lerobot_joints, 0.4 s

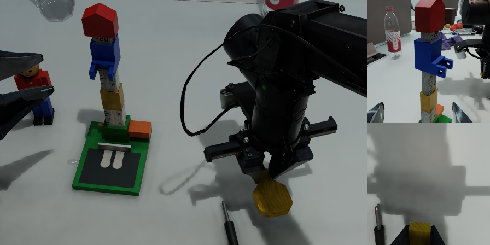R joints 30 120 95 -64 1 10, 352 -109 52, -1 1 -100, 33 -94 -1, 18. L joints 7 106 42 60 70 5, 404 190 166, 46 -89 -3, -89 -46 1, 59. Camera -31 -29 623, 63 5 -77, 7 -100 0
{"right_j1.pos": 29.7, "right_j2.pos": 119.6, "right_j3.pos": 94.9, "right_j4.pos": -63.7, "right_j5.pos": 0.6, "right_j6.pos": 9.6, "right_grip.pos": 21, "left_j1.pos": 6.8, "left_j2.pos": 105.8, "left_j3.pos": 42.1, "left_j4.pos": 60.0, "left_j5.pos": 69.6, "left_j6.pos": 5.2, "left_grip.pos": 67}

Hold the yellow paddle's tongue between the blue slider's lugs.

{"right_j1.pos": 29.3, "right_j2.pos": 105.0, "right_j3.pos": 91.8, "right_j4.pos": -57.8, "right_j5.pos": -4.6, "right_j6.pos": 33.8, "right_grip.pos": 0, "left_j1.pos": 2.0, "left_j2.pos": 95.0, "left_j3.pos": 38.2, "left_j4.pos": 51.7, "left_j5.pos": 60.5, "left_j6.pos": 12.9, "left_grip.pos": 69}
